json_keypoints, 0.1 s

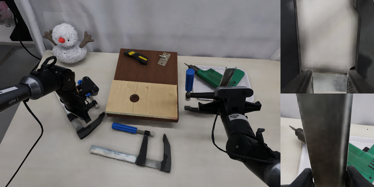R 415 -265 192, 92 -5 -38, 2 -98 18, 26. L 347 218 70, -2 1 -100, -68 -74 1, 29. Camera 90 -34 664, 53 6 -85, 11 -99 0
{"right": {"points": [303.9, -259.4, 237.6, 414.1, -243.0, 187.6, 415.2, -287.8, 195.9]}, "left": {"points": [349.6, 216.1, 189.9, 330.2, 199.7, 70.1, 363.1, 235.5, 69.7]}}

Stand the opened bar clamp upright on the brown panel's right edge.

{"right": {"points": [303.3, -236.5, 237.5, 411.6, -229.7, 185.2, 412.5, -249.4, 188.5]}, "left": {"points": [349.6, 216.1, 189.9, 330.4, 199.8, 70.2, 363.0, 235.4, 69.8]}}
